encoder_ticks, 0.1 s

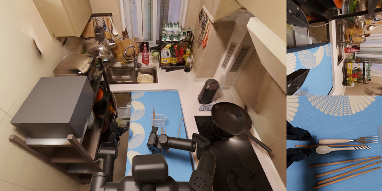R joints -66 -31 94 -100 -145 1 -75, 395 -44 31, 10 -2 -99, -22 -98 -1, 19. L joints -1 9 0 -119 8 43 -6, 584 220 190, 95 -15 -28, -15 -99 1, 108. Camera -106 -5 1306, 66 3 -75, 2 -100 -3
1300,1698,3115,907,393,2063,1189,19,2033,2147,2048,690,2144,2535,1985,108

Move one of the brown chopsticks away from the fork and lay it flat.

1292,1705,3137,920,388,2061,1207,20,2033,2147,2048,690,2144,2535,1985,108
